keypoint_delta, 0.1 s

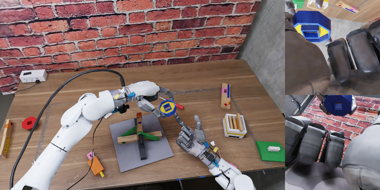R 168 650 432, -39 -90 18, 80 -43 -43, 73, tips -68 -124 232, -66 -210 232, -26 -147 132, -5 -150 127, 11 -158 120. L 88 607 450, 54 83 -11, 44 -17 88, 60, tips -81 134 218, -80 206 218, -34 149 119, -14 153 120, 4 157 115. Camera 873, 0 76 65, 100 0 0

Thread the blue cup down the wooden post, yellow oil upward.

R500500500496502502504498498i500501500m500500500r500500500l500500500 L479493506463520459498502535i500500500m500500500l500500500
